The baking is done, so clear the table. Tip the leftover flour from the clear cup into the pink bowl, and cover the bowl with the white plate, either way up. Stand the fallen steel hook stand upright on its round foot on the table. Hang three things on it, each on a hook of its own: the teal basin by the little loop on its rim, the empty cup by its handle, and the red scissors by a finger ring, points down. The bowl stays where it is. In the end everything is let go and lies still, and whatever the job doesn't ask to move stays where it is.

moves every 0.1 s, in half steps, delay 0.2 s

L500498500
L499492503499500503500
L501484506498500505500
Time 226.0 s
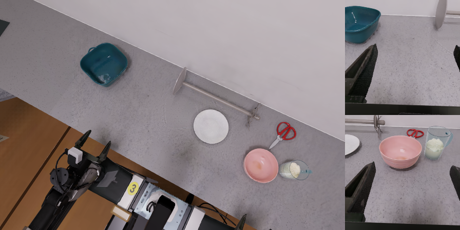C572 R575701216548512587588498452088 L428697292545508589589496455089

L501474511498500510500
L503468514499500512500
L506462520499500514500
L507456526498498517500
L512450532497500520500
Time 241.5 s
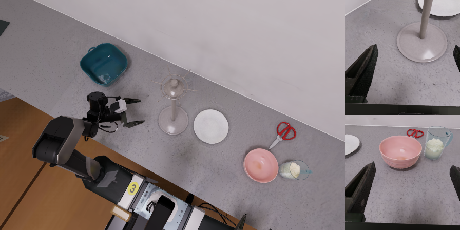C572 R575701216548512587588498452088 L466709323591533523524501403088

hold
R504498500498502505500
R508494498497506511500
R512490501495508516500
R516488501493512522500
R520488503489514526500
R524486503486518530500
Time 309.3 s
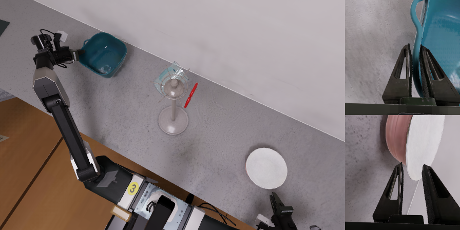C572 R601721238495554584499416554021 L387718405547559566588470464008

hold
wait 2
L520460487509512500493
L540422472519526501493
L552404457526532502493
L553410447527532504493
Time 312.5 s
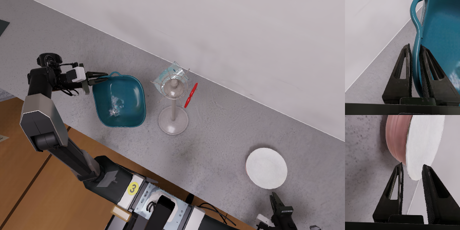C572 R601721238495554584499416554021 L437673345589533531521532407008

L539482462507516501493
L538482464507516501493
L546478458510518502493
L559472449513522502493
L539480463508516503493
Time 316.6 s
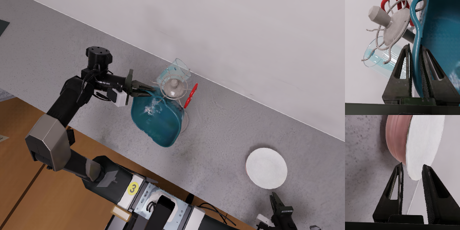C572 R601721238495554584499416554021 L483653320596526490474570434008

hold
hold
L499502498501500502514
L500502500501500502513
L500500500500500500510
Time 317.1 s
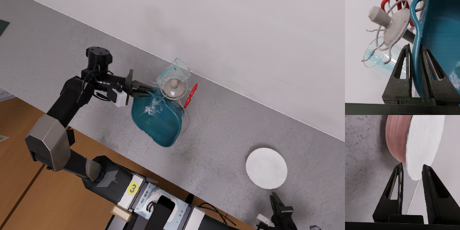C572 R601721238495554584499416554021 L483653320596526490474570434009

hold
hold
hold
L477494503
L453486505
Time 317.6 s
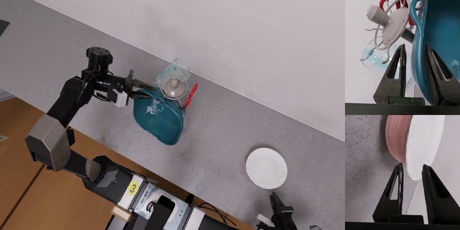C572 R601721238495554584499416554021 L483653320596527490474570434020

L439482505
L446486504
L459490504
L472494494498498501540
L481498485498498501540
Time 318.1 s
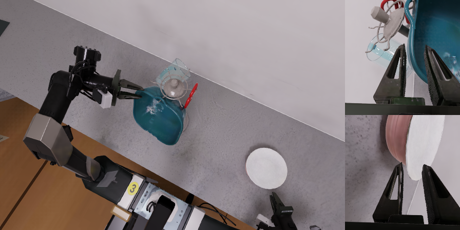C572 R601721238495554584499416554021 L473650318596527489473571435020

L485498481500498500540
L486498482500498500536
L489498483499500498524
L489498488499500498510
L489500488
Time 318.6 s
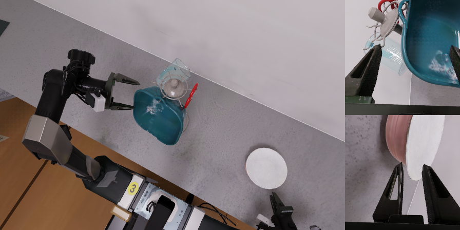C572 R601721238495554584499416554021 L469650315596527489473571435083

L489498488
L492498489
L494498494
L496498497
hold
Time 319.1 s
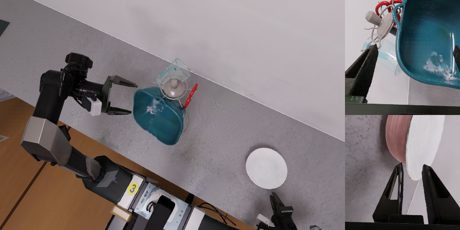C572 R601721238495554584499416554021 L467650312596527489473570434088

hold
hold
hold
hold
hold
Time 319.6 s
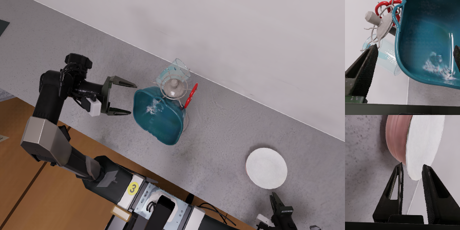C572 R601721238495554584499416554021 L467650312596527489473570434088

hold
hold
hold
hold
hold
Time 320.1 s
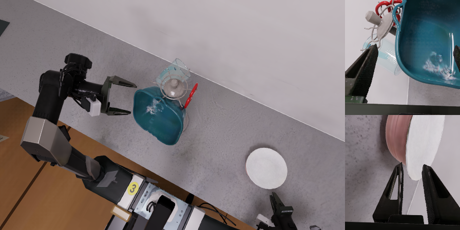C572 R601721238495554584499416554021 L467650312596526489473570434088

hold
hold
hold
hold
hold
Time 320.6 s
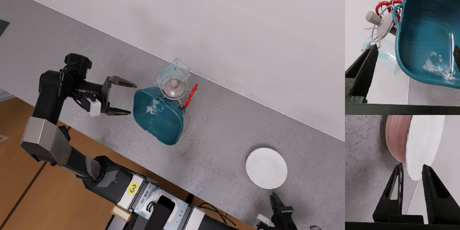C572 R601721238495554584499416554021 L467650312596526489473570434088

done
